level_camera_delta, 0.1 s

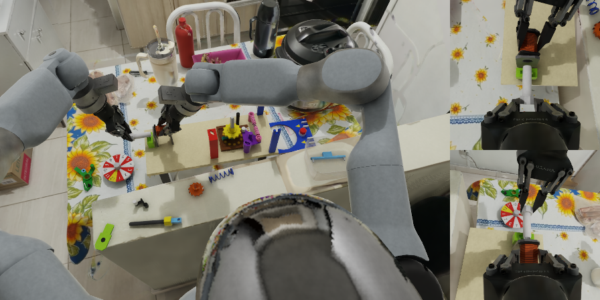R -210 782 562, -55 83 13, -18 -27 95, 32. L -304 794 545, 27 96 5, 21 -1 -98, 25. Camera 1019, 0 85 53, 100 0 0

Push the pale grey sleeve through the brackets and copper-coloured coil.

R500504500500500500468 L500500500500500500475
